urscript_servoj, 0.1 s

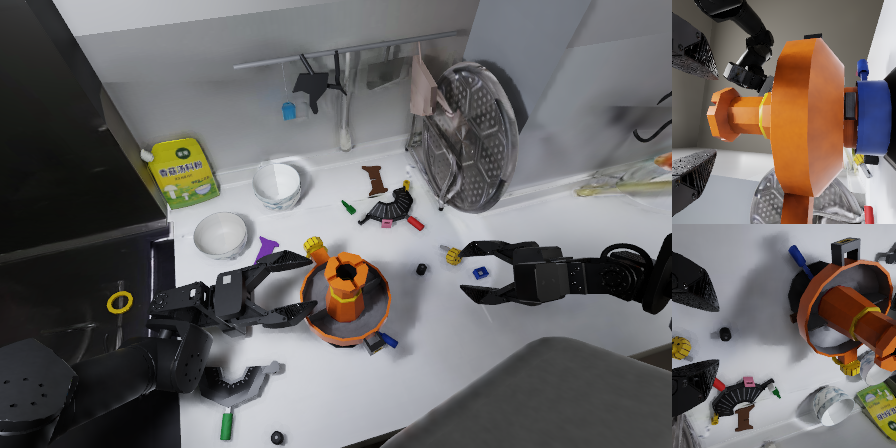R joints -87 -99 96 -151 -29 36 23, 382 -224 158, 53 41 -74, 84 -17 51, 50. L joints -82 39 -138 -77 -67 61 74, 417 47 194, -13 -97 21, 99 -13 0, 71. Camera 143 81 766, 54 -15 -83, -26 -97 0
servoj([-1.5254, -1.7253, 1.6788, -2.6274, -0.5116, 0.6250, 0.3982]) # right
rq_move(118) # right
servoj([-1.4272, 0.6815, -2.4038, -1.3474, -1.1639, 1.0659, 1.2842]) # left
rq_move(60) # left

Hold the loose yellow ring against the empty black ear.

servoj([-1.5595, -1.5999, 1.6573, -2.6714, -0.6636, 0.9070, 0.2458]) # right
rq_move(122) # right
rq_move(61) # left
